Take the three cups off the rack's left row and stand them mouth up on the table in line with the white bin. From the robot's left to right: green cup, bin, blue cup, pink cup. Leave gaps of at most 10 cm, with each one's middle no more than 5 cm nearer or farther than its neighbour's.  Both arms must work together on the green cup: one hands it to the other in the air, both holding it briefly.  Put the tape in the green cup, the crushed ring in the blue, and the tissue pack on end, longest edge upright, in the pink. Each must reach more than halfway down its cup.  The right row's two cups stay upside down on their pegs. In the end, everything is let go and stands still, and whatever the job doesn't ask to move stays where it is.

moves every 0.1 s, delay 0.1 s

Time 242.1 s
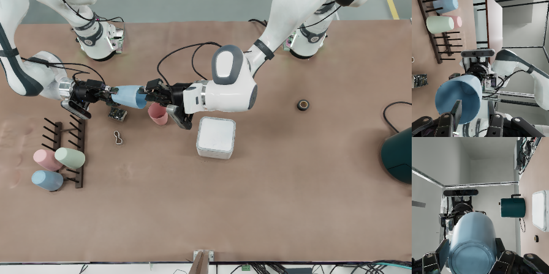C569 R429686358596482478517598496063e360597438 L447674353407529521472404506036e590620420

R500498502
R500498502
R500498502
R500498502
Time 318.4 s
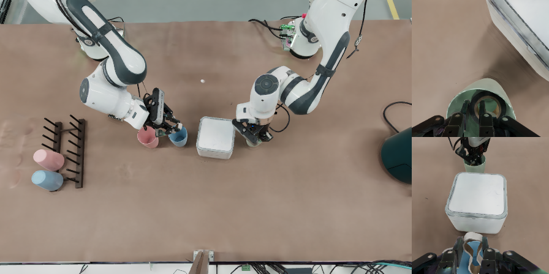C569 R472719343565576500500500400026e375605425 L552746341510599490435514575014e605610423

R497501503
R498502502
R499501501
hold
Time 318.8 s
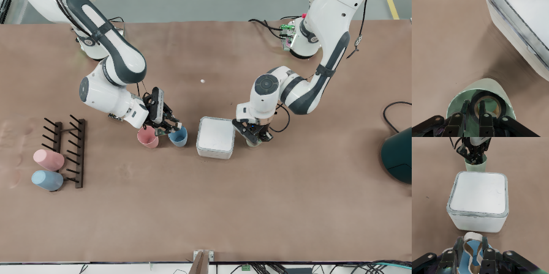C569 R472719343564577500500500400026e375605426 L552746341510599490435514575014e605610423

hold
hold
L500500500499500500514
R501500500 L500500500499500500507
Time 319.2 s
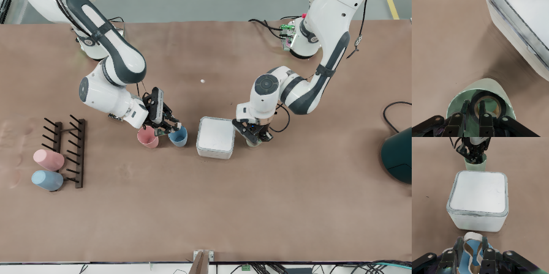C569 R471719343564577500500500400026e375605426 L552746341510599490435514575014e606610423

R501501500 L500499500499500500507
R501502500 L500498500
R501517500 L500487499
R501532500 L500477500
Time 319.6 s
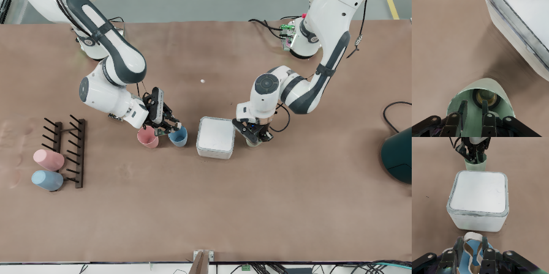C569 R471720344564577500500500400026e375605425 L552745341510599489435515575020e606609424

R501545499 L500467500
R503541497 L502473503
R505544495 L502467505
R506545493 L502463507503500500500
